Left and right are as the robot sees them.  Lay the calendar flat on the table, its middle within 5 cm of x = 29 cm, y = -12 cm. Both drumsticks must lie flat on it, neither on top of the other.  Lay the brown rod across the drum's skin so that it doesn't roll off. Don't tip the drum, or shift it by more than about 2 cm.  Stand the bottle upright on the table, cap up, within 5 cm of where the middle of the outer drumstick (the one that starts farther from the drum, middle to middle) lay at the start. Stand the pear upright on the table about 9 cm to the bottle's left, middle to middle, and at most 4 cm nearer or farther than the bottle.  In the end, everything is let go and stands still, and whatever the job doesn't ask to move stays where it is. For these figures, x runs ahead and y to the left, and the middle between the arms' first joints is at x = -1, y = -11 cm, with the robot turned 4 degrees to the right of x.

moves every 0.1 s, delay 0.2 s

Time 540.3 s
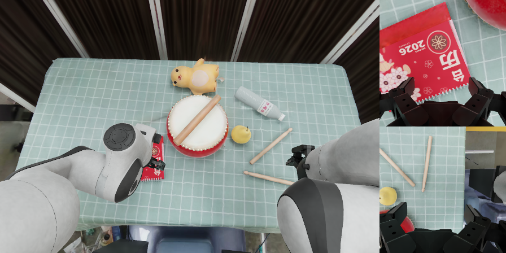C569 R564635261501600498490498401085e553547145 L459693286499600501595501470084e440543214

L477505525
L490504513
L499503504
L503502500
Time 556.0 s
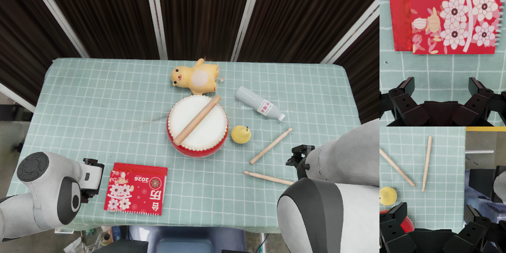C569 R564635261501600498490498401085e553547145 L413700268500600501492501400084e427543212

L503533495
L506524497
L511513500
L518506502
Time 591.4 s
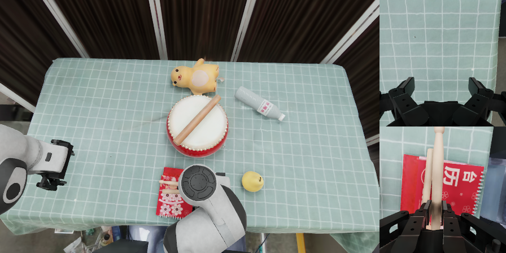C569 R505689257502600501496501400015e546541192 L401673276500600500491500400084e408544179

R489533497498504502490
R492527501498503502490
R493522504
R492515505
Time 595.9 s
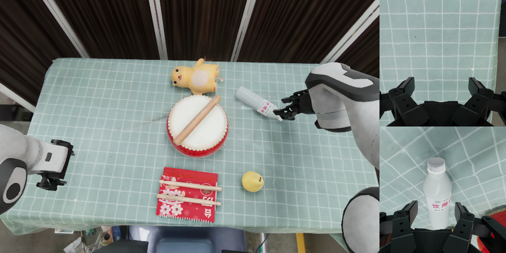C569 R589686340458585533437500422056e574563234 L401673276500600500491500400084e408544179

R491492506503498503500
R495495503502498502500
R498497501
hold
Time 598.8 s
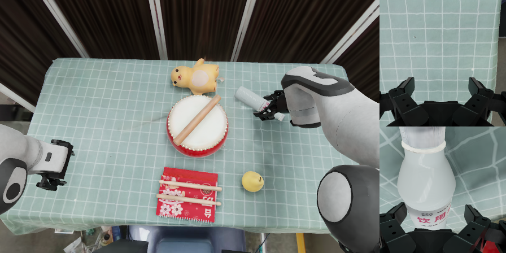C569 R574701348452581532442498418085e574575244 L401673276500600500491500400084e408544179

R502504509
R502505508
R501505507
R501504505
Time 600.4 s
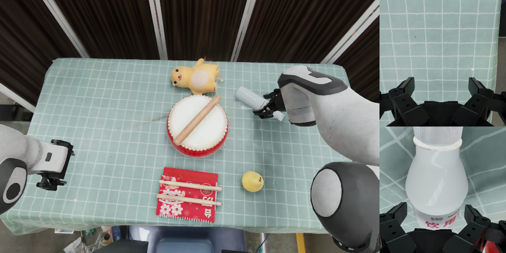C569 R575703351454582533442500419085e573577246 L401673276500600500491500400084e408544179

R499499499
R499499499
R500499499
R500499499
R500499499
R500499499500500501460
R500499499500500501460
R500499499500500501460
R500499499500500501460
R500499498500500501460
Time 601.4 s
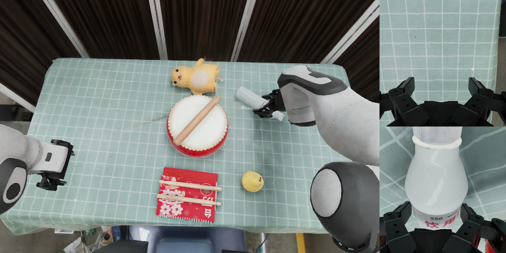C569 R575703351454582533442500419069e573577246 L401673276500600500491500400084e408544179

R500499499500500500460
R500499499500500500460
R500500499500500500460
R499500499500500500460
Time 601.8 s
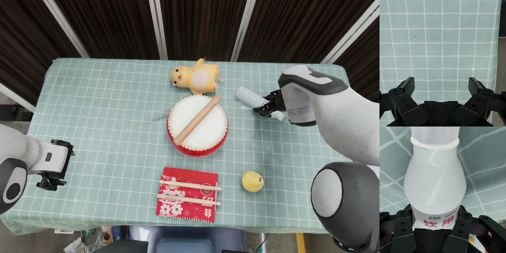C569 R575703351454582533442500419051e573577246 L401673276500600500491500400084e408544179

R499500499500500500460
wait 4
R500482496499499498490
R500465492499499496490
R502453483496497489490
R504443476494495481490
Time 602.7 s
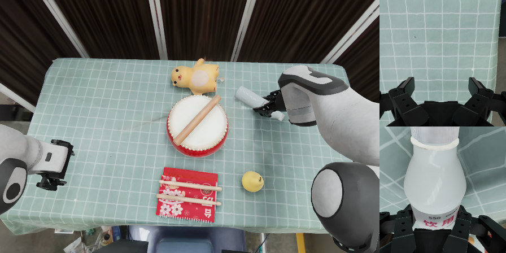C569 R575702350454582533442500419050e573576245 L401673276500600500491500400084e408544179

R505442467492494476490
R504445460492494474490
R505452454492494473490
R507458451492494473490
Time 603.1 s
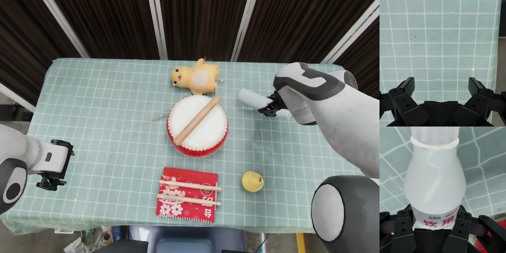C569 R576692344466591524447503415050e567567239 L401673276500600500491500400084e408544179

R510462449493494473490
R511464449493494473490
R511466450494493474490
R510467451494493474490
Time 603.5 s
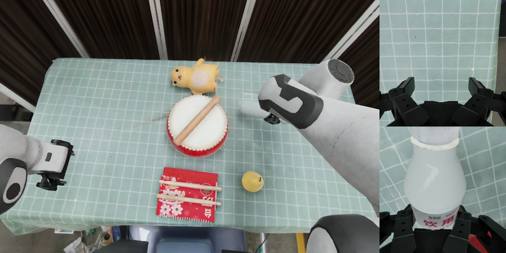C569 R578682329491599511455506411050e558556228 L401673276500600500491500400084e408544179

R509468451494493475490
R509468450494493475490
R509469450494493475490
R510469450494493475490
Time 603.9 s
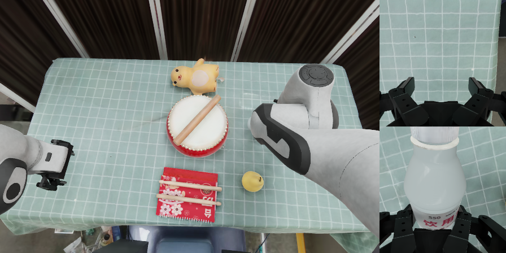C569 R581677314517598501464508407050e554549217 L401673276500600500491500400084e408544179

R510471451494493475490
R510473451494493475490
R509477452495492474490
R508480453495492474490
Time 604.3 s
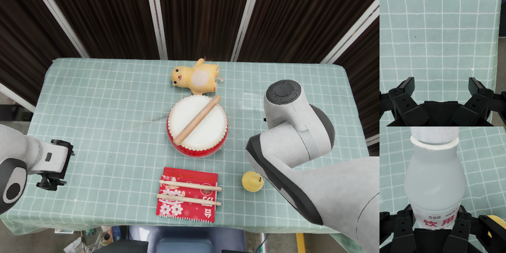C569 R583672297542591494473506404050e555544206 L401673276500600500491500400084e408544179

R505487454495492474490
R504492455494491474490
R502500462494491474490
R501507469495491475490
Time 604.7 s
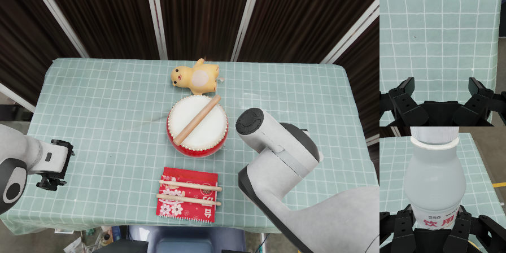C569 R585671280564576489481502402050e555542199 L401673276500600500491500400084e408544179

R500513483498494481490
R501519495500495487490
R503516506501497491490
R505512513502498494490
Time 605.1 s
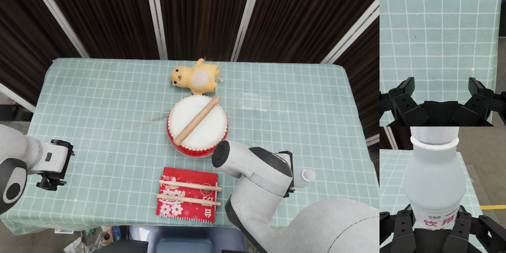C569 R584676266577562489487498401050e552543201 L401673276500600500491500400084e408544179

R504508517502498496490
R503506519503497496490
R503502520503497497490
R503500520503498497490
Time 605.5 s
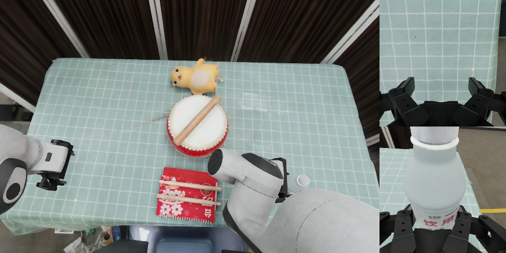C569 R584681264580559488487497401050e549544206 L401673276500600500491500400084e408544179

R503499519503498497490
R502499519503498497490
R502499519503498497490
R502499519503498497490
R502500517502498498490
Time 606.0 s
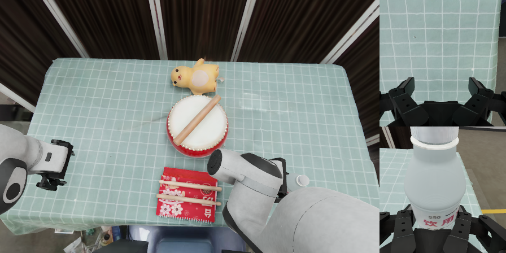C569 R584681264580559489488498401050e548545207 L401673276500600500491500400084e408544179

R502500512
R501500506
hold
hold
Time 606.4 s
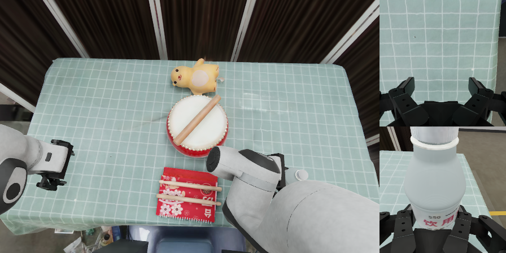C569 R585681268582557491489500401050e547546209 L401673276500600500491500400084e408544179

R501500498
R501502498
R501505498
R500508498
R500511498
R500511498
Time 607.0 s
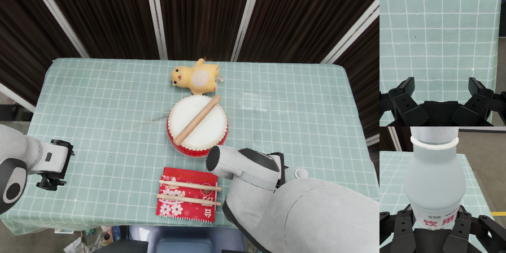C569 R585681269582557491490500401050e547546209 L401673276500600500491500400084e408544179

R500500500
R500500500500500500490
hold
hold
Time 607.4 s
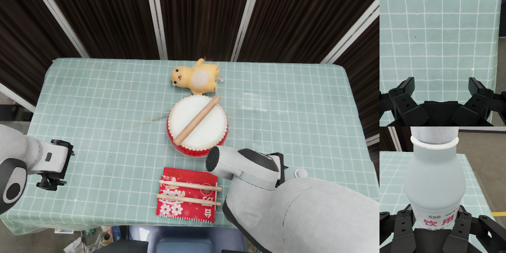C569 R585682269582557492490500401050e547546210 L401673276500600500491500400084e408544179

hold
R499500499500500500535
R499500499500500500535
R484488501500500500535
R469477501500500500528
R460457500499500500519
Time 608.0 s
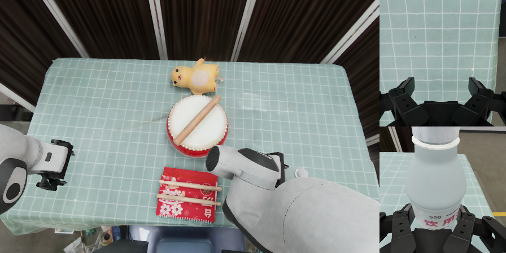C569 R585681270582556492490501401061e547546209 L401673276500600500491500400084e408544179

R457440498499500501511
R465433495498500502500
R475433492497501504500
R487453489496501504500
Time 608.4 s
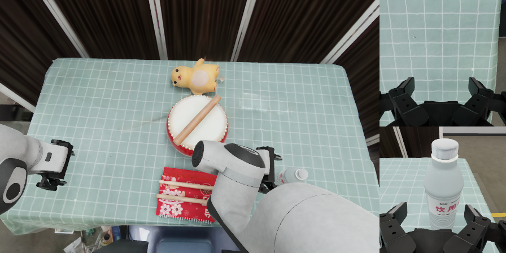C569 R575671273584554494490504401085e546544205 L401673276500600500491500400084e408544179

R494473487496501504500
R498489486495500503500
R498498486495500503500
R498501485494500502500
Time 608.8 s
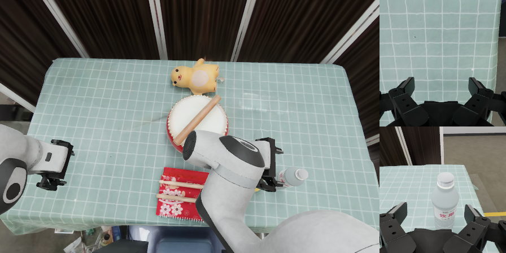C569 R571657274583555495490505401085e551541195 L401673276500600500491500400084e408544179

R498501486495501502500
R499500488496500502500
R499498492
R500497495
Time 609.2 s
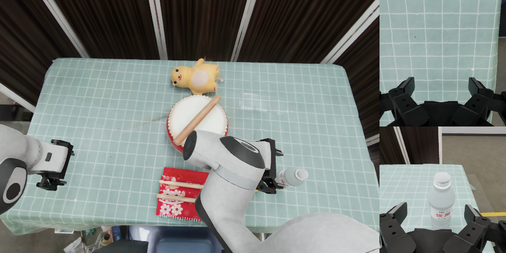C569 R570657272583556492490502401085e552541194 L401673276500600500491500400084e408544179

R501497498
R501499500
R501500501
hold
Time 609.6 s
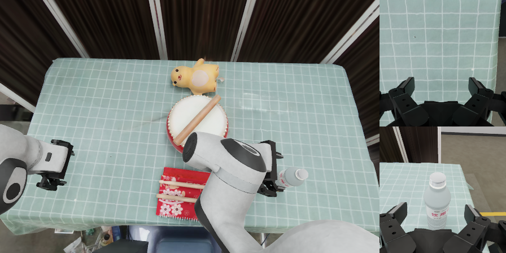C569 R570657270582557492490500400085e552541193 L401673276500600500491500400084e408544179

hold
R500502501
R500502501
R500502501
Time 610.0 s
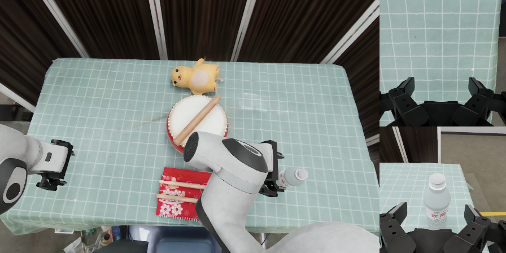C569 R570656270582557492490500401085e553541192 L401673276500600500491500400084e408544179

R500502501
R500501501
R500501501
R500501501
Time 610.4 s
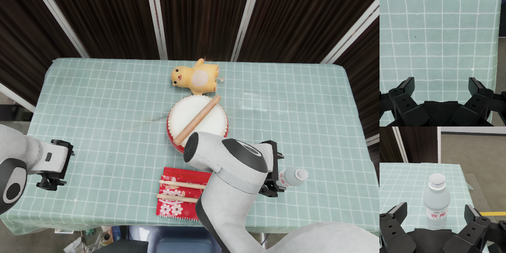C569 R570656270582557492490500401085e553541192 L401673276500600500491500400084e408544179

R500501501
R500501501
R500501501
R500501501
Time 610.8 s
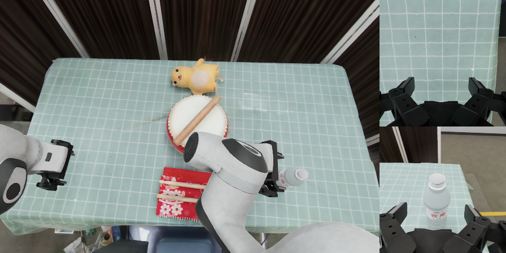C569 R570656270582557492490500401085e553541192 L401673276500600500491500400084e408544179

hold
hold
hold
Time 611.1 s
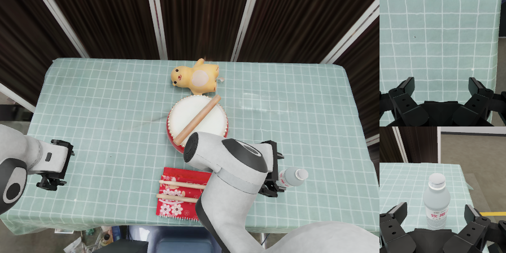C569 R570657270582557492490500401085e553541192 L401673276500600500491500400084e408544179

hold
R499500502
done
